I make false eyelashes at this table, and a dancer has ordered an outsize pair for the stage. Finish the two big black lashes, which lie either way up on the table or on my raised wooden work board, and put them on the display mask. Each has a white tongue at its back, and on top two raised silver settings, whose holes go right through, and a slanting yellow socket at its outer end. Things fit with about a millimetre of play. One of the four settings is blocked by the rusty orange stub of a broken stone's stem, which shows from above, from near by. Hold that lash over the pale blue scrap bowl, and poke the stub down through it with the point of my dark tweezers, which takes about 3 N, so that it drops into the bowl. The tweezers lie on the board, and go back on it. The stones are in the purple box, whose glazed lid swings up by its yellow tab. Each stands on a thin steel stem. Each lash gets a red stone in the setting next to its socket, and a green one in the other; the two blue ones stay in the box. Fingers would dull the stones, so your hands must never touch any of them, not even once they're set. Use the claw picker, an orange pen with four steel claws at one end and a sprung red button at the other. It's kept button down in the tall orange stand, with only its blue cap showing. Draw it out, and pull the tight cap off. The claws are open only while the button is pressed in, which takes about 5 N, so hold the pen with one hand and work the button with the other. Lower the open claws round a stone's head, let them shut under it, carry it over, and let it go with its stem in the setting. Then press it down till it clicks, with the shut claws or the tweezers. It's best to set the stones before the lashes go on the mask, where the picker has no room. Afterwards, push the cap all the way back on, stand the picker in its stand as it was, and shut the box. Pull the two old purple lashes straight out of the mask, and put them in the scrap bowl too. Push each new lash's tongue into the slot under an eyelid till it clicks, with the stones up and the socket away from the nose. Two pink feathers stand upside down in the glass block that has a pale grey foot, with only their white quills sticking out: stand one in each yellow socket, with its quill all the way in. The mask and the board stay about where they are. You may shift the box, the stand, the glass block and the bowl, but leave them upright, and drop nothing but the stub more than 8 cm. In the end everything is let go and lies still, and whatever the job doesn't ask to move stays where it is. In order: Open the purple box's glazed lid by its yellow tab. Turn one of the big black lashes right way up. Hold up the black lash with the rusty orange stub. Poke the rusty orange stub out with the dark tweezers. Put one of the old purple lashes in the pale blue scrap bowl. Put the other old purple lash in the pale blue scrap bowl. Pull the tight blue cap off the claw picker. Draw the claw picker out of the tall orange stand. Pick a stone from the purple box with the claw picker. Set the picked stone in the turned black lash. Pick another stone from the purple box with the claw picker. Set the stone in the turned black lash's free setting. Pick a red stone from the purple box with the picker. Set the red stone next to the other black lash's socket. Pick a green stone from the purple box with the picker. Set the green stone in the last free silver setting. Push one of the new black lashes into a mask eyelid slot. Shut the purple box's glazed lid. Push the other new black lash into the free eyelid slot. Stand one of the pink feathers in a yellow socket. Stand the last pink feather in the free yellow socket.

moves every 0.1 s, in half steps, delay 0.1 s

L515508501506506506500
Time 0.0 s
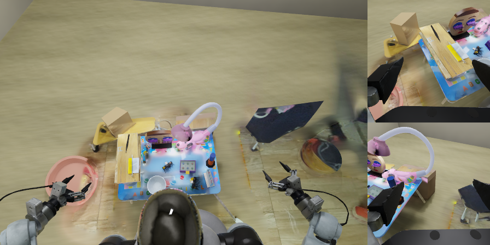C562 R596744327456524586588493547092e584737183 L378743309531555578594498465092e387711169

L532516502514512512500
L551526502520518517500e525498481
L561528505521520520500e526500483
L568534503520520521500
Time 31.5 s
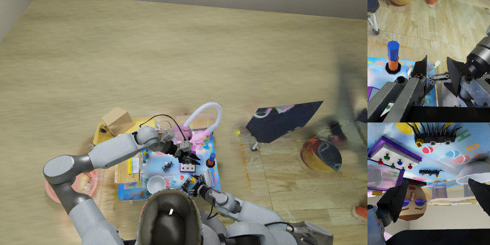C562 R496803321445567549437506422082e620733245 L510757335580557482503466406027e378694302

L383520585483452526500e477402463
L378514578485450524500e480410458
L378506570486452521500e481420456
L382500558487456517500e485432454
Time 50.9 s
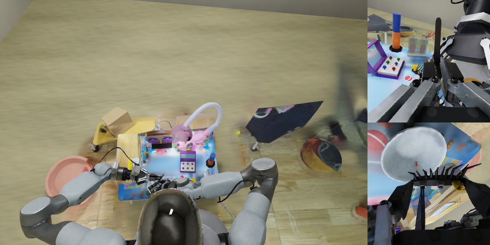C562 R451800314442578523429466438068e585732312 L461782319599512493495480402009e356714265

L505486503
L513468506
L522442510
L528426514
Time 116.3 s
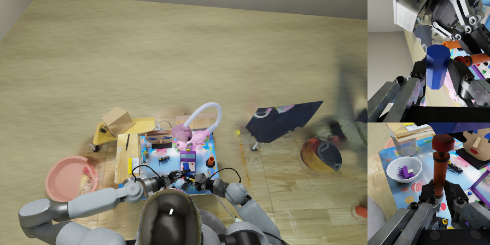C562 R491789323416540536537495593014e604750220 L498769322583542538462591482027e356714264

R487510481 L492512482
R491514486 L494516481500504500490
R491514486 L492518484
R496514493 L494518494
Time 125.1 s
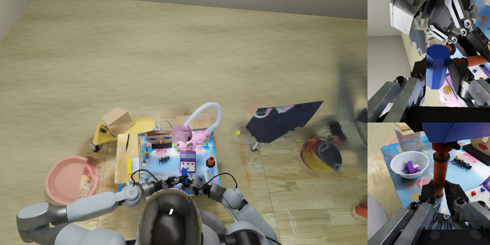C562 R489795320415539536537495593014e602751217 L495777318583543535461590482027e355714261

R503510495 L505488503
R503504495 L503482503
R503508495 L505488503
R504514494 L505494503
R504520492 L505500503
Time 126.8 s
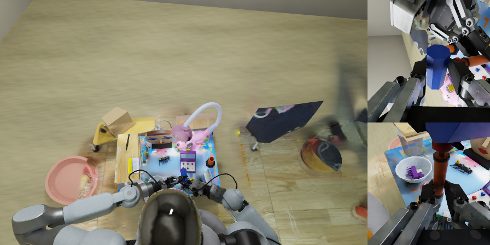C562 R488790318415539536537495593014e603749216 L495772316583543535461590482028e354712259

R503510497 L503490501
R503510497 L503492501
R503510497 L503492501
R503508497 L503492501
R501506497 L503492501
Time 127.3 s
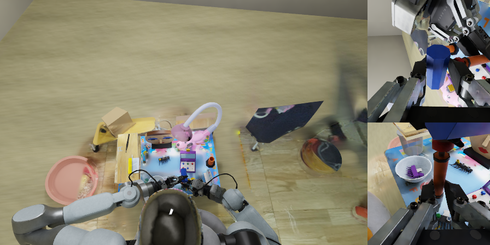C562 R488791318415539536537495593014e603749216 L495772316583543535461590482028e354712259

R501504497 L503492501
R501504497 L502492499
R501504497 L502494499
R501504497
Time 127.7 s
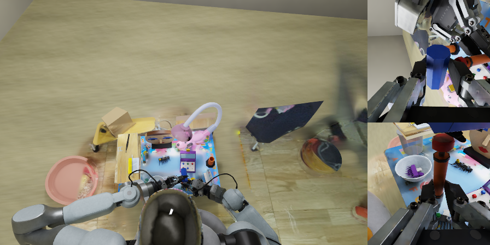C562 R488791318415539536537495593014e603749216 L495771316583542535461591482028e354712259

R499502498
R499502498
hold
R511502526 L511500528500496500490
R523502551 L523502556500490500490
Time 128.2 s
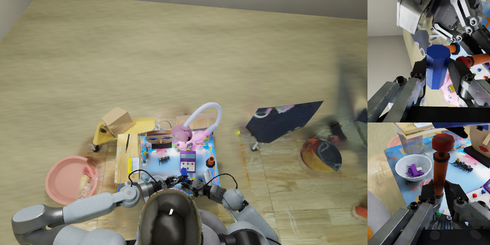C562 R488792318415540535537496593014e603749217 L495771317583542536462591482028e355712260

R526502555 L520504554502492499490
R526504555 L520506554500492500490
R526502561 L522510567500488500490
R525502557 L520506554502492499490
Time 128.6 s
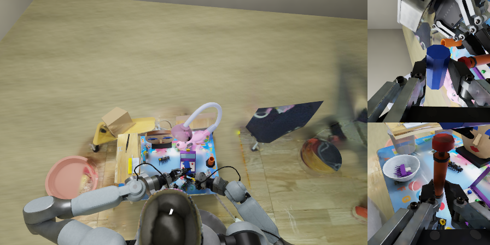C562 R493792328415539535536496593014e603752224 L500771328581542541464591479028e359717269

R524502555 L517508553501492502490
R524502553 L519508557499490503490
R526504553 L520504554500492500490
R514504531 L509506533
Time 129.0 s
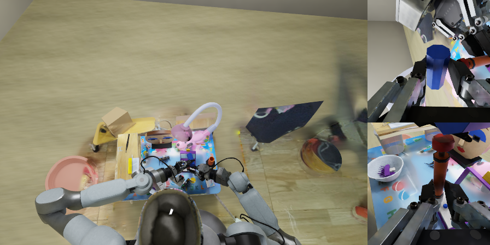C562 R497792339415540535537496593014e603755231 L505772338579542546465591477028e364721277

R510502524 L505506528501494502490
R509500522 L509504527
R511500526 L511502526500496500490
R509500522 L506504525
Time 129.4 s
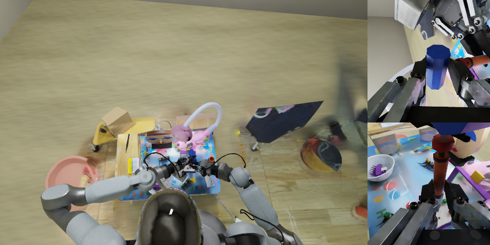C562 R500792344415540535537495593014e603756235 L507772344577542548465591477028e367723281

R508500516 L504504520500496500490
R504502513 L503504516
R503502510 L504504513
R503500510 L504504513
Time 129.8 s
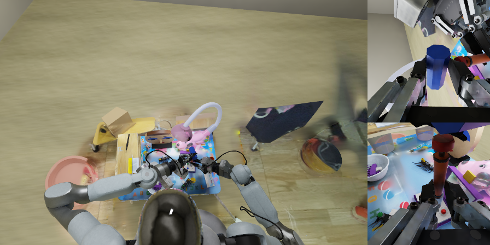C562 R502793348416540536537495593014e603756238 L508773347576542550466591476028e368725283

R503498510 L504502511500498500490
R503498510 L504502511
R502500508 L503502510
R499500504 L502502506
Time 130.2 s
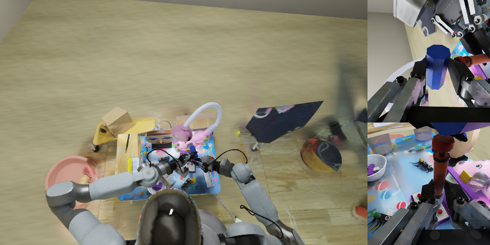C562 R502793349416540536537495593014e602757239 L508773349576542550466591476028e369725284

L501502504
hold
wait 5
R501502504 L501512504
R502502506 L502522506
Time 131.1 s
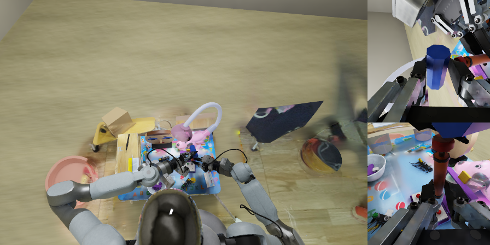C562 R502793350415540535537495593014e602757240 L509773350576542550466591476028e370726285

R502502508 L502530506
R503504510 L502532506
R501500508 L499526503
R499496504 L497520497
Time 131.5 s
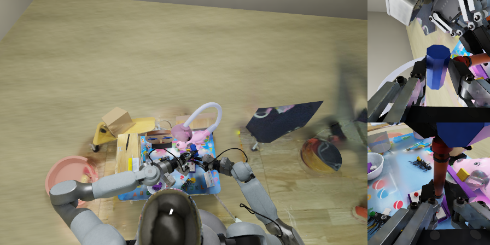C562 R503794351416540535537496593014e602757241 L510776352576541551467591477028e371727285

R499502503 L496520495
R499508503 L496528495
R499514503 L496532495
R501514502 L496530495
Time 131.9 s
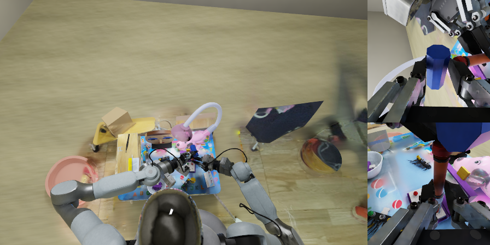C562 R503796351415540535537496593014e602757241 L509779352576541551467591477028e371728285

R501506502 L496522495
L496516495
L498506494
R501498502 L498498494
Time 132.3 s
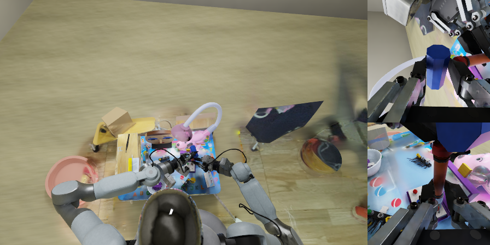C562 R503797351415540535537496593014e601758241 L509780352576541551467591477028e372728285

L498492494
R501500502 L499486496
L499488498
L499486498
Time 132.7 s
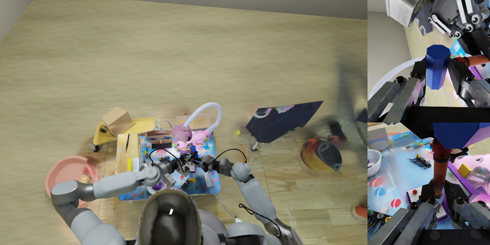C562 R503797351415540535537496593014e601758241 L509779351576542550466591476028e371728285

L499486498
R502502499 L500484500
L501486502
L500490500
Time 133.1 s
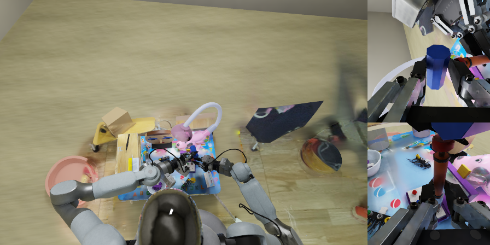C562 R503797351415540536537495593014e601758241 L509778351576542550466591475028e371727285

L500492500
R502498499 L500492500
R502494499 L498492501
R499492498 L498492501
R499494498 L500492500
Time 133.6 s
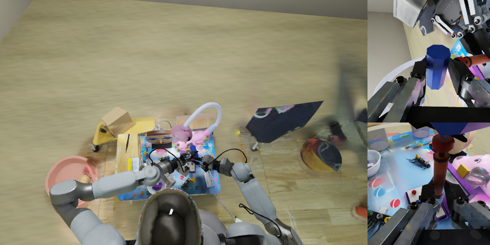C562 R503797351415540536537495593014e601758240 L509777351576542550466591475028e371727285

L500492500
L500494500
L500494500
L500494500
L500494500
L500494500
L501494502
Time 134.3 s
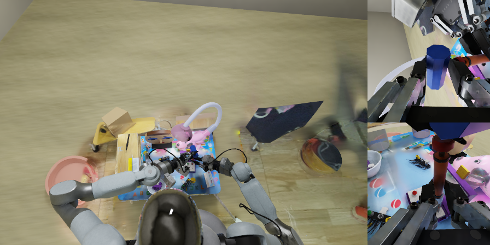C562 R503796351415540536537495593014e602758240 L509777351576542550466591475028e371727285

hold
hold
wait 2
R500494500 L500492500
R500486500 L500486500
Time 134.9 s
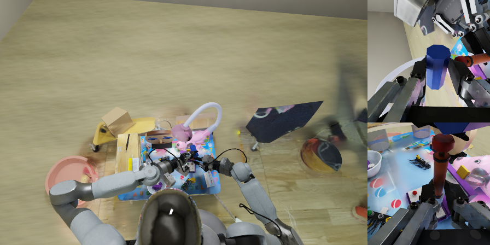C562 R503796351415540535537496593014e602757240 L509776351576542550466591476028e371726285

R500474500 L500474500
R500466500 L500466500
R496470493 L499470492
R493480485 L494482483
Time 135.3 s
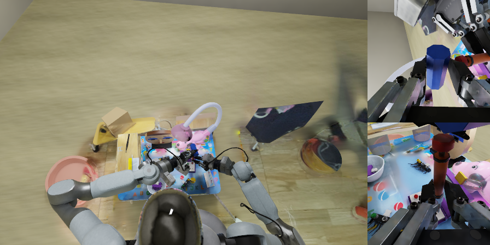C562 R503791351415540535537496593014e603756240 L509771351576542550466591476028e370725285

R489488472 L489492468500506500490
R488490464 L489492459500508500490
R481494447 L484496446500510500490
R476498439 L484498432500514500490
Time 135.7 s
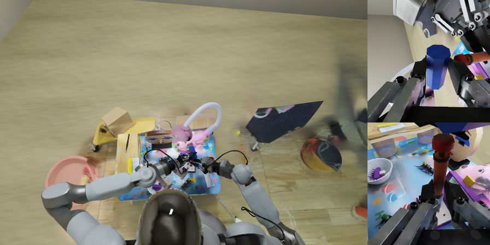C562 R501788345415540536537496593014e604755236 L507768345577542548465591477028e367722281

R479500450 L486504446498510501490
R482498451 L486504446498510501490
R481498447 L484504438500512500490
R479500450 L484506446500510500490
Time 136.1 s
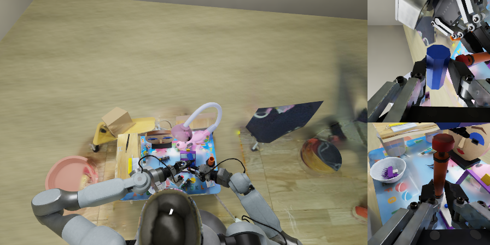C562 R497789334416540536537496593014e604753228 L503768334581542542463591480028e362719275

R483504461 L489510455498508501490
R488508468 L489512461498508501490
R490508476 L493512471
R492510482 L495514478
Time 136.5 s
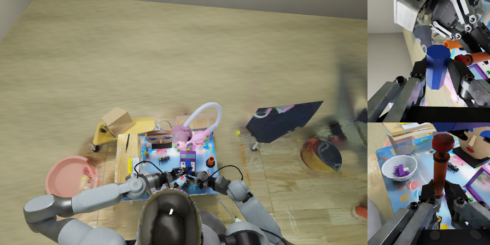C562 R494790327416540535537495593014e604750222 L500770326583542537462591482028e358716269

R493512485 L498516480500504500490
R493514485 L496516482
R495514491 L498516492
R497514497 L497518497
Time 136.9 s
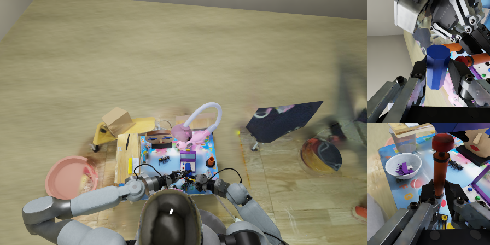C562 R493792324415540535537495593014e604750220 L500772323583542536462591483028e358716267

R500514500 L497518499
R501512502 L501516497
R499512503 L501514497
R498512501 L501514497
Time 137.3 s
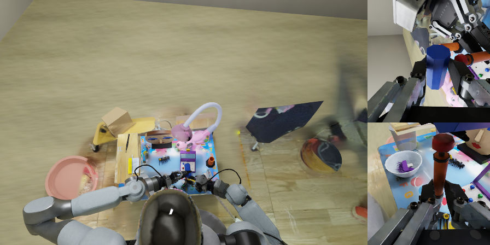C562 R493794324415540535537496593014e604750220 L500774323583542536462591483028e358717267

R498510501 L501514497
R501506502 L501510496
L501506497
L501504497
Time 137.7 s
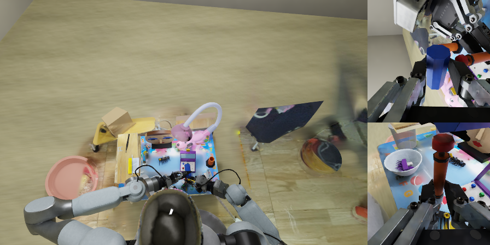C562 R493795324415540535537496593014e603751220 L500775323583542536462591483028e358717267

L501504497
L501504497
L501504497
L501504497
L499504498
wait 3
R500502500 L500506500
R498506501 L500510500
R500506500 L500508500
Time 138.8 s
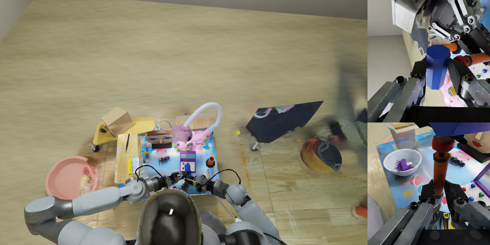C562 R493796324415540535537495593014e603751220 L500776323583542536461591483028e358717267

R500506500 L499506498
R500506500 L502506499
R500506500 L502508499
R500506500 L500506500
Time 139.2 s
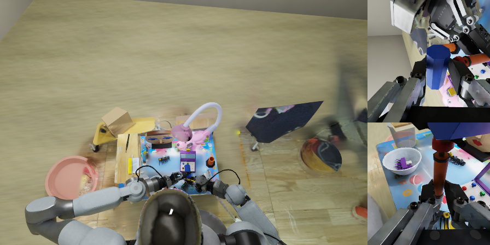C562 R493797324415540535537496593014e603751220 L500778323583542536461591483028e358718267

R500504500 L500504500
hold
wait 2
L500504500
L500508500
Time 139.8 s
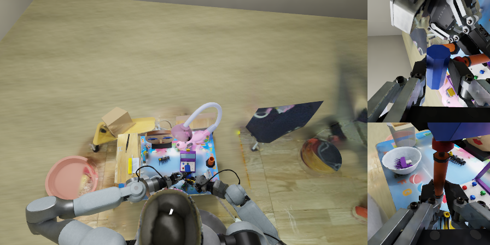C562 R493798324415540535537496593014e603751220 L500778323583542536461591483028e358718268

L500508500
R500498500 L500506500
R498498501 L498508501
R498496501 L498508501
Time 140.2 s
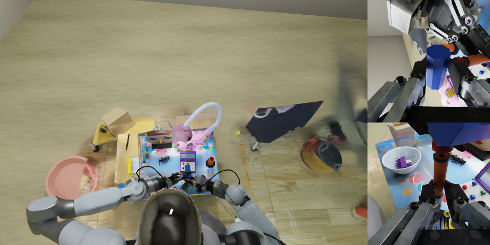C562 R493798324415540535537496593014e603751220 L500779323584542536462591483028e359719268

R498496501 L498510501
R498494501 L498512501
R498494501 L497514499
R496494501 L496512499
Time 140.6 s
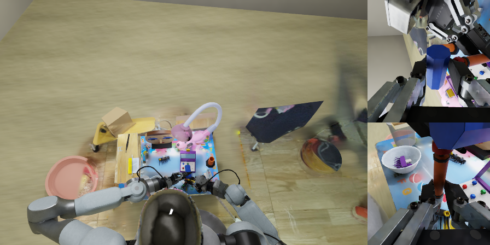C562 R493798324416540535537496593014e603751220 L500780323584541536462591483028e359719268

R496492501 L496510499
R498492501 L497508499
R498492501 L497506499
R498492501 L497506499
R498494501 L496508499
R498494501 L496508499
R498494501 L497506499
R498494501 L497506499
R498494501 L496508499
R498494501 L496508499
R498494501 L497506499
R498496501 L497508499
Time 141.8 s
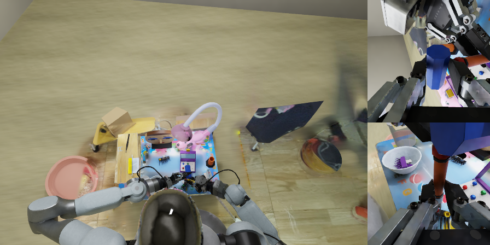C562 R493798324416540535537496593014e603751220 L500781323584541536462591483028e359719268

L496508499
L496508499
L496508499
R503498501 L497508499
R503496501 L499510498
R503494501 L499506498
R502492499 L497504499
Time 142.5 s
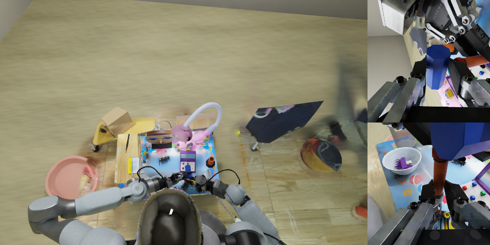C562 R493797324415540535537496593014e603751220 L500781323584541536462591483028e359720268

R500490500 L497500499
R501488502 L496498499
R500488500 L496496499
R500488500 L496496499
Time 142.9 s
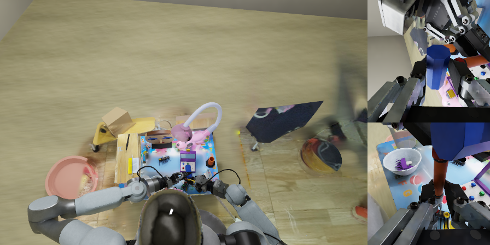C562 R493796324416540535537496593014e603751220 L501779323584541536462591483028e359719268

R500490500 L496496499
R499490503 L496496499
R500494500 L496490499
R501496502 L496482499
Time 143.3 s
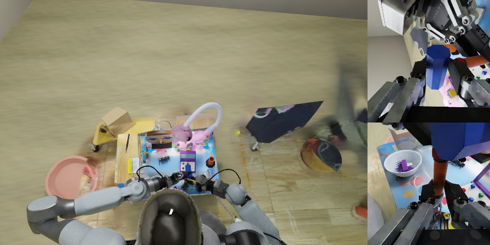C562 R493794324415540535537496593014e603751220 L500778323584542535462591483028e359719268

R501500502 L497474499
R503506501 L498472501
R503506501 L500480500
R504514499 L500494500
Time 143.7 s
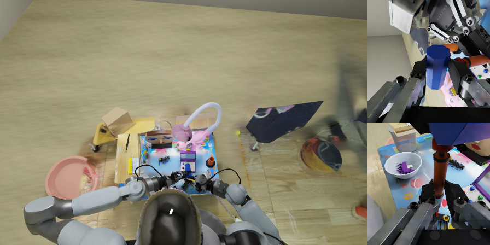C562 R493793324415539536537495593014e603751220 L500775323583543535461590482028e358717267

R503520497 L501500497
R503520497
R503518497 L500504500
R505518496 L501504502
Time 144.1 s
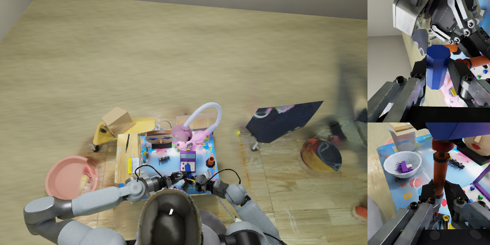C562 R493794324415539536537495593014e603751220 L500775323583543535461590482028e358717267

R505518496 L501506502
R503518497 L503504501
R503520495 L503504501
R503520497 L502504499
